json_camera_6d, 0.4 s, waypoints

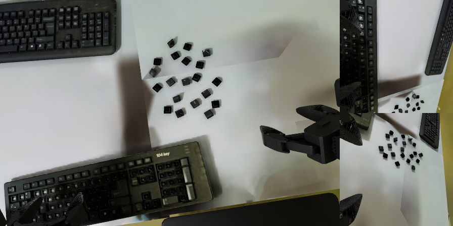R 222 10 781, -43 -25 87, 87 -37 32, 92. L -226 171 793, 18 -47 86, 95 -16 -28, 92. Camera 865, -7 -26 -96
{"right": {"position": [0.222, 0.010, 0.781], "rotation": [-0.243, -0.894, -0.377, 0.870, -0.373, 0.323], "gripper": 0.092}, "left": {"position": [-0.226, 0.171, 0.793], "rotation": [-0.274, -0.867, -0.417, 0.945, -0.163, -0.283], "gripper": 0.092}}

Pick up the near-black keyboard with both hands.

{"right": {"position": [0.122, 0.084, 0.790], "rotation": [-0.242, -0.933, -0.266, 0.843, -0.338, 0.420], "gripper": 0.092}, "left": {"position": [-0.301, 0.194, 0.818], "rotation": [-0.339, -0.885, -0.318, 0.914, -0.230, -0.335], "gripper": 0.092}}
